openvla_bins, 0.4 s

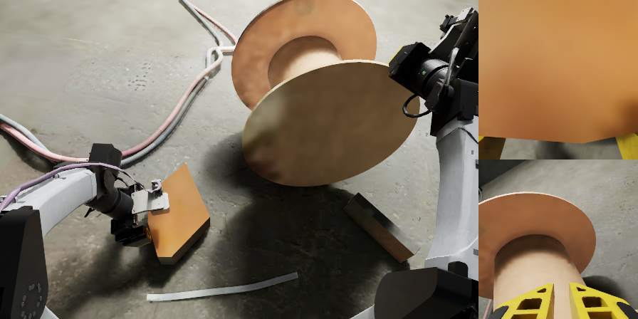R 317 -188 568, 5 -54 84, 87 44 23, 11. L -230 150 730, 32 48 82, 24 79 -56, 80. Camera 745, 7 -58 -81

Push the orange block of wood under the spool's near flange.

140 119 117 138 134 133 27 165 123 133 131 133 119 215
